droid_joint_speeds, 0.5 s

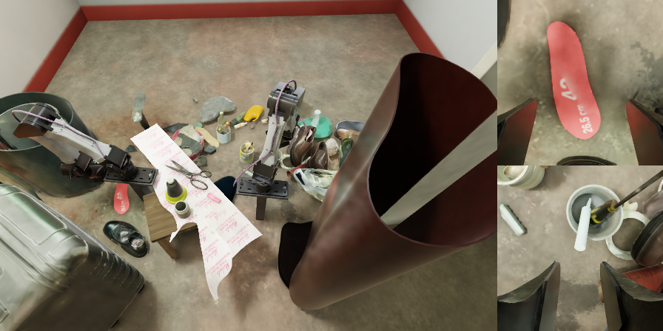R joints -18 114 33 14 -26 -43, 299 -323 209, 48 30 -83, 52 -86 -2, 38. L joints 91 129 25 15 34 79, 62 469 148, 56 4 -83, 18 -98 8, 87. Camera -515 -279 1264, 54 6 -84, 11 -99 0

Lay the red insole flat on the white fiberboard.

[0.00, 0.00, 0.00, 0.00, 0.00, 0.00, 0.57, 0.27, 0.92, 0.27, 0.65, 0.07, 0.03, 0.00]
